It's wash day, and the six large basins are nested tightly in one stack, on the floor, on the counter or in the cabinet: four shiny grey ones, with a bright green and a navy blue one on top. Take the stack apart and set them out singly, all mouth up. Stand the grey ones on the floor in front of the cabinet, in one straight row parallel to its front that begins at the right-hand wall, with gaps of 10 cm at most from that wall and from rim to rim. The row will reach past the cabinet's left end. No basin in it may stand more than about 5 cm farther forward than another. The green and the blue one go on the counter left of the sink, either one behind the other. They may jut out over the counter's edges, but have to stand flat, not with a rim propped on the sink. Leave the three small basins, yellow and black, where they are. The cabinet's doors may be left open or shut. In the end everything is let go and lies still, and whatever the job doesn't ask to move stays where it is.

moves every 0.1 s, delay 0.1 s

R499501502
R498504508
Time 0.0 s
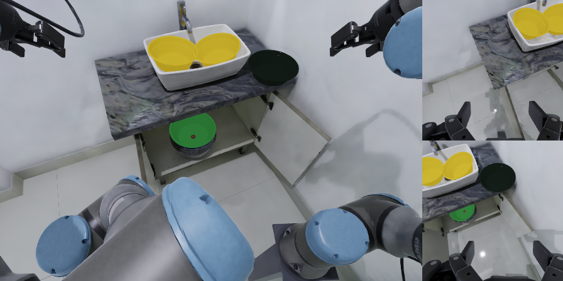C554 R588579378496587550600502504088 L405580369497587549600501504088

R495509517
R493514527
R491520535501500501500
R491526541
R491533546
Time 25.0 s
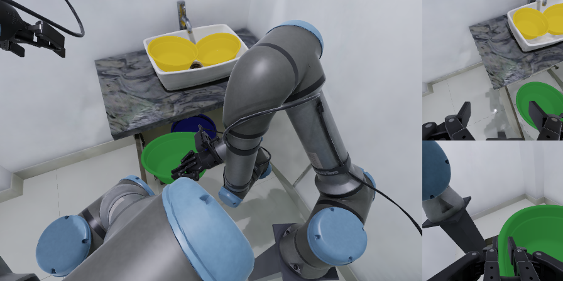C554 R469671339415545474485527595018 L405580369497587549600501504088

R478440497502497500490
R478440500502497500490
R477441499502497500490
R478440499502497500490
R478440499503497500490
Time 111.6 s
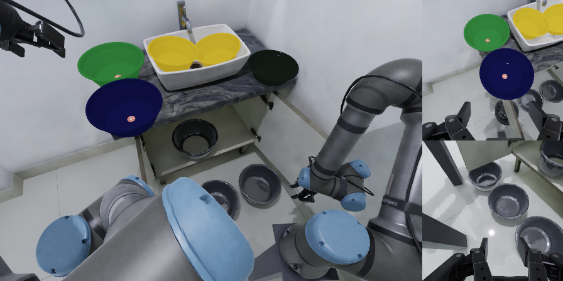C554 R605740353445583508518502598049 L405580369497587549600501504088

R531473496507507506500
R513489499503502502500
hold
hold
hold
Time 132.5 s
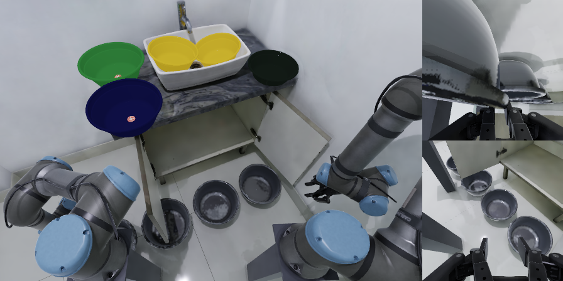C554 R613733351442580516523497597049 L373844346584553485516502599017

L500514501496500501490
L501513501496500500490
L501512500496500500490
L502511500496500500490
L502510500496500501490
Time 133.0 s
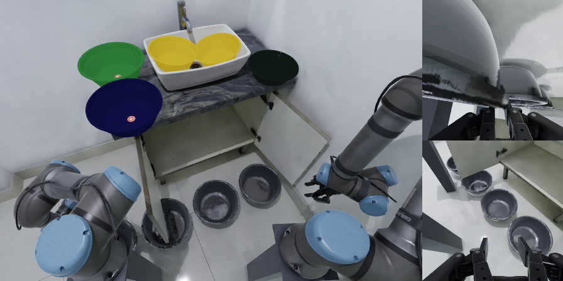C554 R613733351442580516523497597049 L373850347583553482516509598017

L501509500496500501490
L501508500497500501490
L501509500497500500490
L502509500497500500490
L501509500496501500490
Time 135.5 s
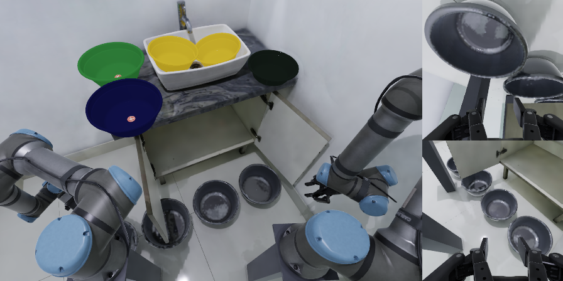C554 R613733351442580516523497597049 L353817340566563460540516590048

hold
L498499501
L498499501
hold
hold
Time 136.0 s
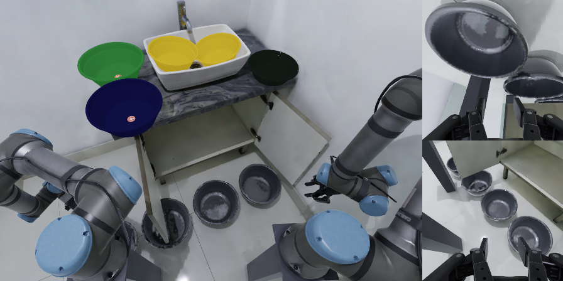C554 R613733351442580516523497597049 L353817339566563460540516590048

hold
hold
hold
hold
hold
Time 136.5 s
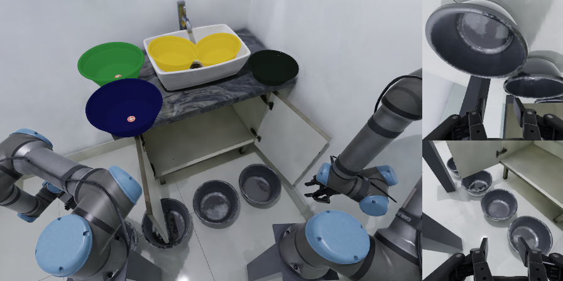C554 R613733351442580516523497597049 L353817340566563460540516590048

hold
hold
hold
hold
hold
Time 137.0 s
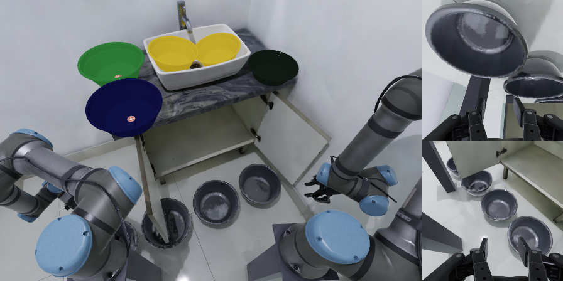C554 R613733351442580516523497597049 L353817340566563460540516590048

done
